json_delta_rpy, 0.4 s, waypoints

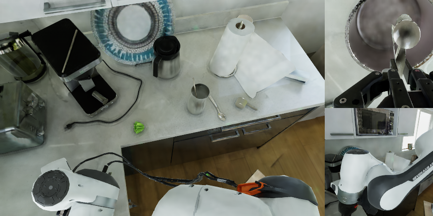R 551 405 160, 18 17 -97, -58 82 4, 15. Camera 305 210 930, 35 -29 -89, -65 -76 -1

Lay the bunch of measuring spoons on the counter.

{"arm": {"position": {"x": -4.7, "y": 2.2, "z": 54.0}, "rotation": {"roll": 0.6, "pitch": 1.4, "yaw": 1.4}, "grip": 0.00}}
